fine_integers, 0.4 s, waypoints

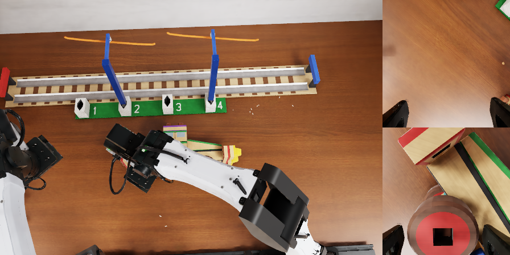R 245 131 82, 14 17 -98, 82 -57 2, 68. L 240 366 189, 29 15 -95, 65 -75 8, 70. Camera 29 22 899, 37 -1 -93, -4 -100 0
24518,13054,8231,-26917,-14156,-3079,6773,23956,36617,18920,-28577,-10891,-5044,7011

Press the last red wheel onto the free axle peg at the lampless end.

24024,12459,12066,-26734,-14050,-3477,6848,23948,36610,18948,-28576,-10890,-5045,6986
